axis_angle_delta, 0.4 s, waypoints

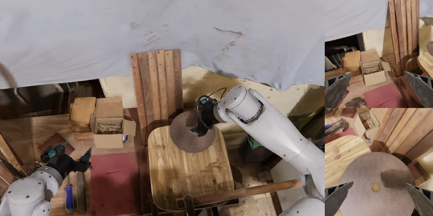R 469 -108 70, 24 46 -85, 88 -48 -1, 82. L 357 293 151, 78 -24 -57, -28 -96 2, 83. Camera 23 35 974, 49 -2 -87, -6 -100 -1

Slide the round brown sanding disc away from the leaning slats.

right position: 1.1 4.6 -1.4; rotation: -0.78 0.30 0.55 6.7
